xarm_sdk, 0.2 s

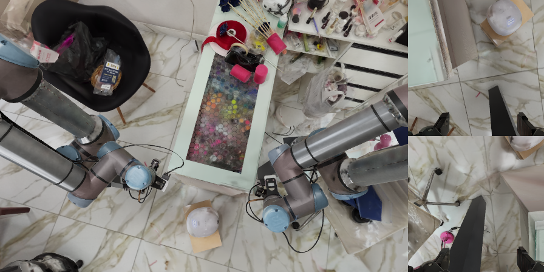R -160 -300 831, 27 -27 -92, 48 87 -11, 88. L -46 214 802, 14 8 -99, -85 51 -8, 88. Camera -182 -13 1858, 27 -2 -96, -8 -100 -1
right.set_servo_cartesian([-160.5, -300.0, 831.1, -172.9, 21.4, 153.6])
right.set_gripper_position(850)
left.set_servo_cartesian([-45.5, 214.2, 801.9, -175.4, 7.9, -120.4])
left.set_gripper_position(850)

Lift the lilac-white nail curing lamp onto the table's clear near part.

right.set_servo_cartesian([-176.3, -299.7, 818.4, -174.0, 21.1, 152.2])
left.set_servo_cartesian([-58.5, 212.0, 789.0, -175.1, 7.1, -119.5])
